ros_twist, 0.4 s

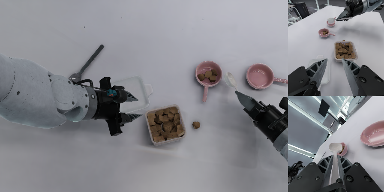R 453 -283 88, 70 65 -29, 20 -58 -79, 9. L 382 -17 102, 23 -67 -71, -94 -33 1, 39. Camera 127 -64 978, 32 3 -95, 10 -99 0

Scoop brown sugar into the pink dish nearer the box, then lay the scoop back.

right_twist: {linear: {x: -0.044, y: -0.058, z: -0.026}, angular: {x: -0.65, y: -0.69, z: 0.36}}
right_gripper: {position: 0.000}
left_twist: {linear: {x: 0.000, y: 0.000, z: 0.000}, angular: {x: 0.00, y: 0.00, z: 0.00}}
left_gripper: {position: 0.040}
